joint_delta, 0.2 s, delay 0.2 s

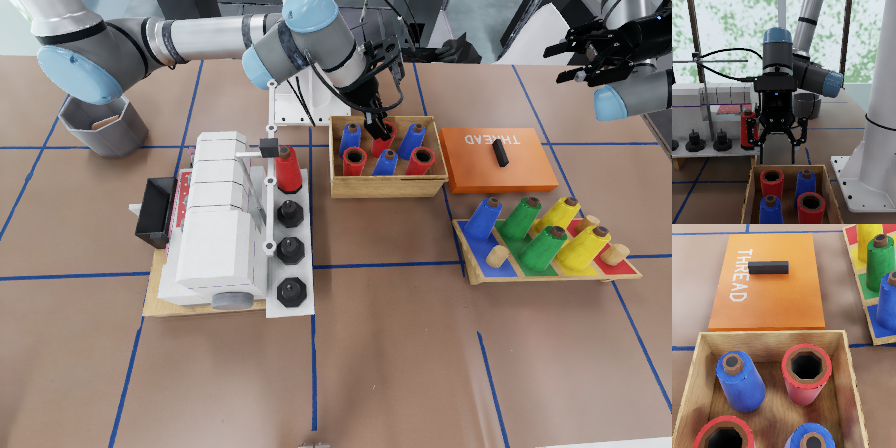R joints 20 -38 92 -65 108 -3, 322 174 207, 0 57 -82, 100 -2 0, 66. L joints -74 -86 -94 -237 -151 -53, 309 486 356, -2 -93 -37, -100 2 0, 72. Camera 801 6 705, -41 7 -91, 6 100 5

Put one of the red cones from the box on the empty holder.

R482670251570480504508 L498497502491500492500
